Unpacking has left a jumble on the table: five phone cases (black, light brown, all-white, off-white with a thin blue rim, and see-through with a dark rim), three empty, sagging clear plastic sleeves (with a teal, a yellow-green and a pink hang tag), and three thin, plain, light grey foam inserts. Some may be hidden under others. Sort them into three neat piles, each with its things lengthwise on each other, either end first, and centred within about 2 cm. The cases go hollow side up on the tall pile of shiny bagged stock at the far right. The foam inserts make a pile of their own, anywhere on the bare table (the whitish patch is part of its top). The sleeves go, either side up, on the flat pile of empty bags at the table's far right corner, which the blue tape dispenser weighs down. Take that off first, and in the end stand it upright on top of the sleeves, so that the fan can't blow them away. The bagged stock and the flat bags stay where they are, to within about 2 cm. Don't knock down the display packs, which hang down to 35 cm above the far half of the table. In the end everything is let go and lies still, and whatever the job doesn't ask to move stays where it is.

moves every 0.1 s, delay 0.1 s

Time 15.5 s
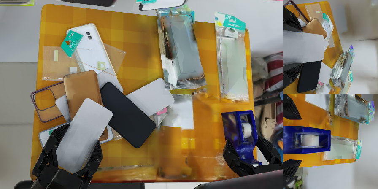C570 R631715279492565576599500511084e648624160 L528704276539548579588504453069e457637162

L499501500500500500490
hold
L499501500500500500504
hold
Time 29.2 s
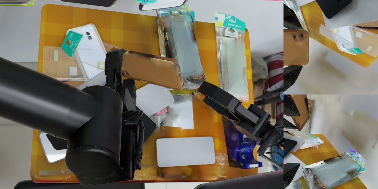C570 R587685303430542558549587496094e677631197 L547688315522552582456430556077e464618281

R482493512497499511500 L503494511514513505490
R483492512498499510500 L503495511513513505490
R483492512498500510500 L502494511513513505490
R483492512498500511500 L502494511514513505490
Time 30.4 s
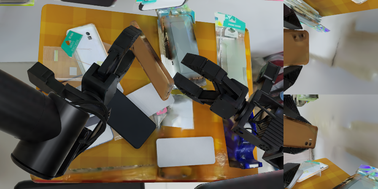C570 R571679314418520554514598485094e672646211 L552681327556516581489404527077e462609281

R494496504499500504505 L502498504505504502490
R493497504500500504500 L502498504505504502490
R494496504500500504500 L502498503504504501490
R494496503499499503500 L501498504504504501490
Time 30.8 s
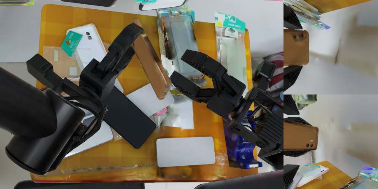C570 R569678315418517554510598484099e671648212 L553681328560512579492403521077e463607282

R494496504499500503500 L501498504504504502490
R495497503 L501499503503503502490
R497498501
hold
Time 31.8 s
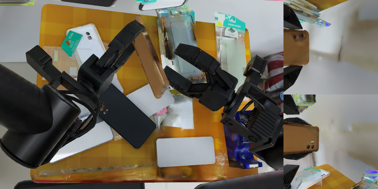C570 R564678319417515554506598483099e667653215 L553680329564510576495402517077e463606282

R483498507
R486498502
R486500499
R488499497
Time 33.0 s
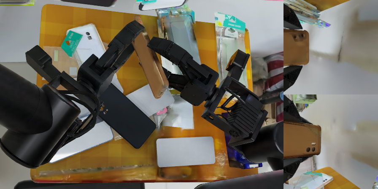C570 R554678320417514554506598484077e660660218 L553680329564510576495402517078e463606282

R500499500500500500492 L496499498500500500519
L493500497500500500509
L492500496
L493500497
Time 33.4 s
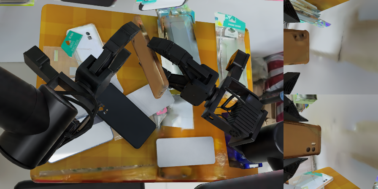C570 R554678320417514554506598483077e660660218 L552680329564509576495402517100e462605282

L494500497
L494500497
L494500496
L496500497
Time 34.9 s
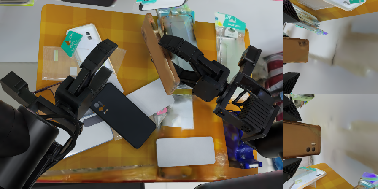C570 R562680323418520554515598486077e664656219 L541683318557517580491404527100e455606277

R513508510508499483490 L503517471484489495500
R511508510507499483490 L503517472484489495500
R511507510508499483490 L503517472483489495500
R511507510508499483490 L503517473484489495500
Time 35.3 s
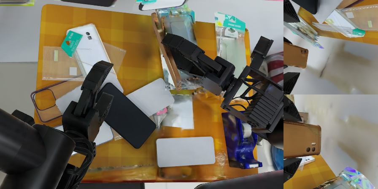C570 R568685327425535556539592496077e667653222 L541690307545533583480413546100e454615275

R510509509507499483490 L503516474484489495500
R510508509507499483490 L503515477484488495500
R509508508507499483490 L504512481485487494500e502524493
R509509508507498483490 L505509486486487493500e502521493
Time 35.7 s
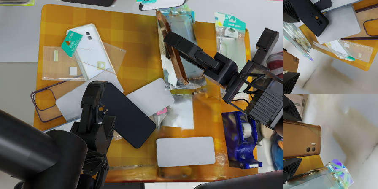C570 R573689331435547560561579504077e669651226 L541696297533550580466427559100e455623274

R509509508507498484490 L503508490487486493500
R510509509507499483490 L502505496488486493500
R509509508507499483490 L503504499488486493500
R508508508507498483490 L503502501489485493500
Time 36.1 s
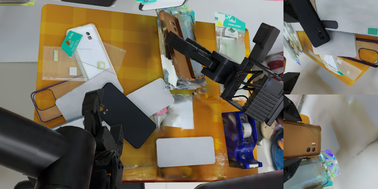C570 R578693335447556564579560511077e669650229 L541700293523562575448443564100e456628272

R509509508507498483490 L503502502489485494500
R509509509508499483490 L503503501489485493500
R509509508507499483490 L503502502489485493500
R508509507506498484490 L503502501488485493500
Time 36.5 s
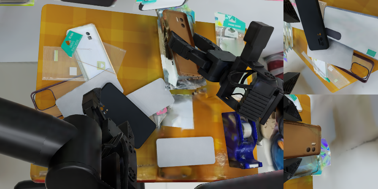C570 R583697338462562569591537517077e668651233 L542701293514573567430459559100e457630272

R508508509507498484490 L503501503489485493500
R509510509507499483490 L503502502489485493500
R509511508507499483490 L502503501489485493500
R506517506505499488490 L502502501490486494500
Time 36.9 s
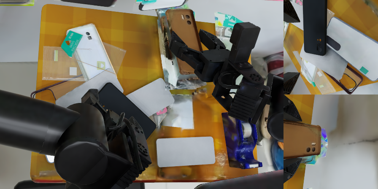C570 R588701342477562575597511521077e666652236 L543702294507582556416475548100e457631272

R502523503502499493490 L502502501491488495500
R501525501501500496490 L502501501493491496500
R500514501 L502500501496495497500
R499509498 L502501500494492496500
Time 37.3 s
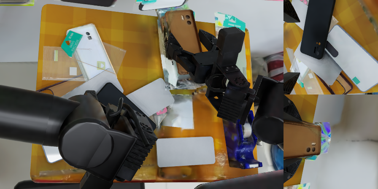C570 R590708343483561577598500521077e664655237 L543703294504588548408485537100e457632271

R499506499 L502503500490487494500
R499505499499499499523 L503503501489485493500
R499503499499499499523 L503502501488485493500
R499501500500500500519 L503502501488485493500e498498500
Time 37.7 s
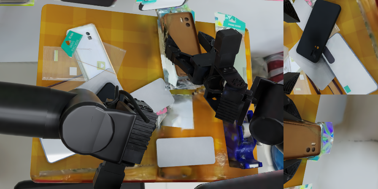C570 R590709343483562577598500522086e663655237 L544704293504593535402496522100e457633271

R499501500500500500508 L502502502489484493500e498498499
L501502502489485494500
L502502502489485493500
L503502502489485493500
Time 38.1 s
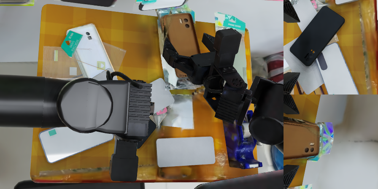C570 R590710343483562577598500522100e663655237 L545705293507598520400507500100e456633270

L502503501488485493500
L503503501488484493500
L502502502489484493500
L503502500489485493500
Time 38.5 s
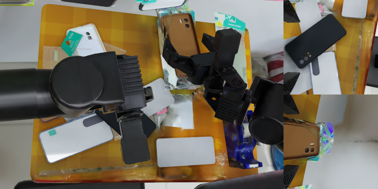C570 R590710343483562577598500522100e663655237 L546706293513599506404514477100e454635268

L502503501488485493500
L502503501488485493500
L502503502488484493500
L503502501488484493500
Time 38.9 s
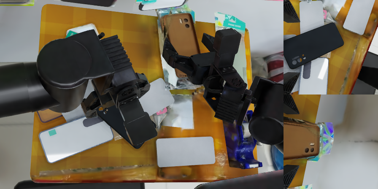C570 R590710343483562577598500522100e663655237 L547707293522597492413516454100e453637265

L502503501489485494500
L502503501489485494500
L503502500488484493500
L502502501488484493500
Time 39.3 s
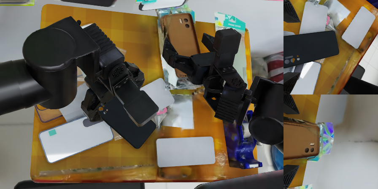C570 R590710343483562577598500522100e663655237 L548708293533593482426514434100e452640262

L502503501488485493500
L501502501493491496500
L500501501498497499500
hold
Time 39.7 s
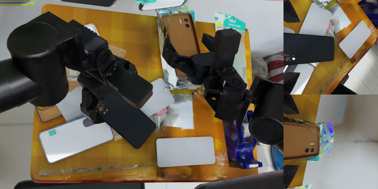C570 R590710343483562577598500522100e663655237 L548709293542588477438509422100e451642259

Le501504497
Le501504497
hold
hold
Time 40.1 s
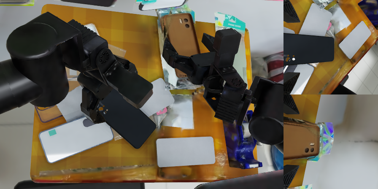C570 R590710343483562577598500522100e663655237 L548708293542588477438509422100e451643259

hold
L508505494
L516510488
L523515480
L526518477
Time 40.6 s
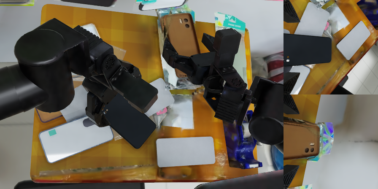C570 R590710343483562577598500522100e663655237 L552711291542588478439510421100e453645259

L522515480
L515518486499501500496
L510524492499501500495
L505520494
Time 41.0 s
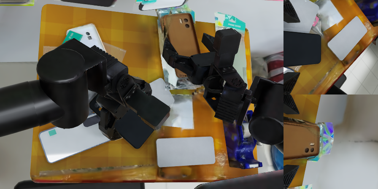C570 R590710343483562577598500522100e663655237 L559717285543588477438509422098e457649259

L502511497
L500504500500500501472
L500502500500500501473
L500501499500500500478
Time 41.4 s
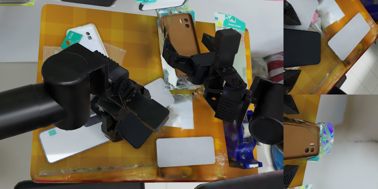C570 R590710343483562577598500522100e663655237 L560721284542588476438508422085e459651259

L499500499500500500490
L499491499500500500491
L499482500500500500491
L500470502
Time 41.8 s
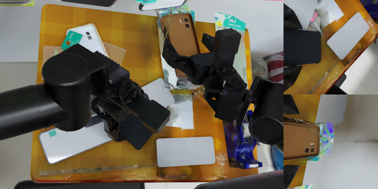C570 R590710343483562577598500522100e663655237 L560719283542588476438508422078e459650259

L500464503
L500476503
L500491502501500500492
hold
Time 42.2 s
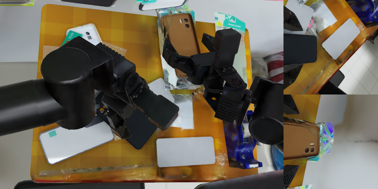C570 R590710343483562577598500522100e663655237 L561709284542588476438509422070e457648260

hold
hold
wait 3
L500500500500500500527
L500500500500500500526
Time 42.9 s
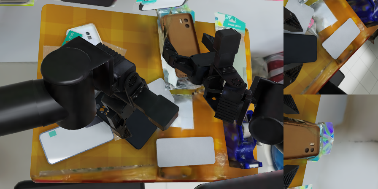C570 R590710343483562577598500522100e663655237 L560709284542588476438508422071e457648260

L500500500500500500521
L500500500500500500508
hold
hold
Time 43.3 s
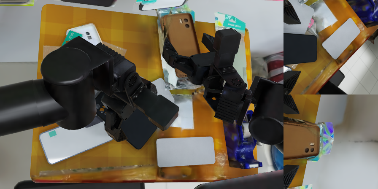C570 R590710343483562577598500522100e663655237 L560709284542588476438508422095e457648260

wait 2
L501511500498500498500
L502522499496500497500
L501531499496499498500
L502532498497500498500
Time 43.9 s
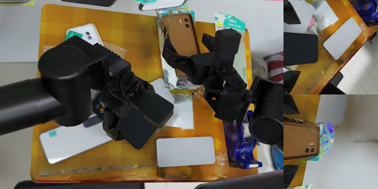C570 R590710343483562577598500522100e663655237 L561714284544586474438508422095e458649259

L501522497
L500512499
L501503500500500500473
L501501500500500500473
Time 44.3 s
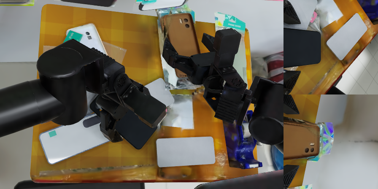C570 R590710343483562577598500522100e663655237 L561722284545585472438507422093e459651258

L501500499500500500478
L501500499500500500491
L501491499500500500491
L501482500500500500491
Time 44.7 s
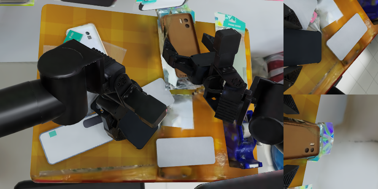C570 R590710343483562577598500522100e663655237 L561721283545585472438507422078e459651258

L500470501
L500464503
L500476503
L500490503
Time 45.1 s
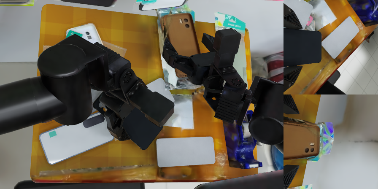C570 R590710343483562577598500522100e663655237 L561711283544585472438506422078e458649259

L499499501
hold
hold
R500492499 L500497503496496498490
R501484498 L500495507493493497490
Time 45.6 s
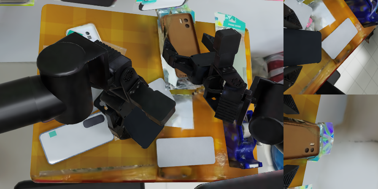C570 R590710343483562577598500522100e664655237 L561710283545584471438506421078e457649260

R502471494501501502500 L499494511491489496490
R503465489501501503500 L500493512490488495490
R502473489 L499495509493491496490
R498485491500501508500 L499495510491490496490
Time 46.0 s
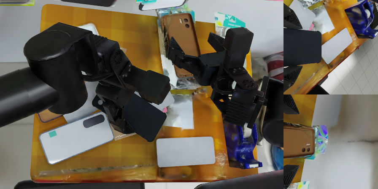C570 R590699340482561577598502521100e666652235 L561707287554578468450499414078e457650258

R494492490499502514500 L500492512488487495490
R494496488499503515500 L499491516488485494490
R494496488499503515500 L500491514488485494490
R493497488499503516500 L499492514487485494490
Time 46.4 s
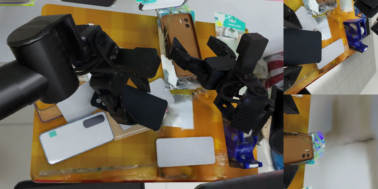C570 R587695337473557578596520519100e668651229 L561703291565568466465487407078e457651256

R493496488498503516500 L499492514487486494490
R493497488498503516500 L500491514487486494490
R493495489499503516500 L500491514487486494490
R493496488499503516500 L500491515487486494490
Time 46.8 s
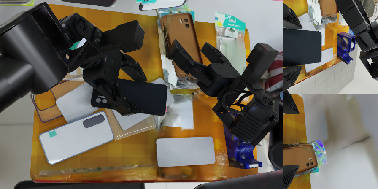C570 R584692333464550579590542515100e668652221 L561699297576556468482471406078e457653254

R493496488499503516500 L500492514487485494490
R493496488498503516500 L500491514487485494490
R493496488498503516500 L499491513487486494490
R493495489499503515500 L499491514487486494490
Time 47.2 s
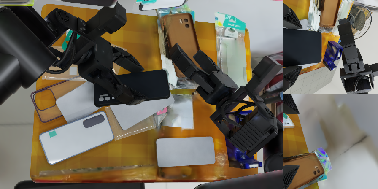C570 R580690329456541580578561511100e666654213 L561695302586545475498454411078e458656251

R493496489499503515500 L500491514487486494490
R493496489499503516500 L500491514487485494490
R494496490498504516500 L500491514487485493490
R494497489498504516500 L499492514487486493490
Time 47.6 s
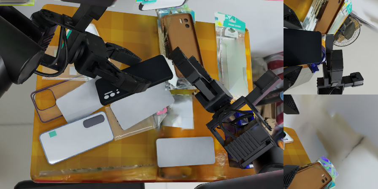C570 R577687325451530582563577509100e662656206 L561691308593534486511438422078e460660247

R493496489499503516500 L499492514487486494490
R492498488498503516500 L499491514487486494490e517516487
R493498489498503516500 L500491514487486493490e520518486
R493497489498503516500 L501490514487485493490
